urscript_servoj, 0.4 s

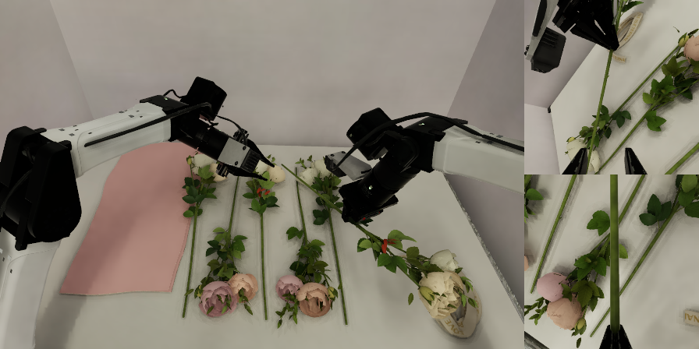R joints 35 98 84 -56 -7 6, 309 -159 168, 20 28 -94, 51 -85 -14, 4. L joints -32 125 114 -41 54 95, 383 9 224, -13 -87 -48, -61 45 -65, 30. Camera -156 16 691, 75 0 -66, 1 -100 1
servoj([0.6063, 1.7130, 1.4619, -0.9813, -0.1165, 0.1074]) # right
rq_move(244) # right
servoj([-0.5577, 2.1871, 1.9891, -0.7206, 0.9375, 1.6577]) # left
rq_move(173) # left

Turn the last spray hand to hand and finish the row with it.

servoj([0.4991, 1.7508, 1.4178, -0.8332, -0.1011, 0.2955]) # right
rq_move(255) # right
servoj([-0.4615, 1.9447, 1.6481, -0.6259, 0.9601, 1.5817]) # left
rq_move(170) # left
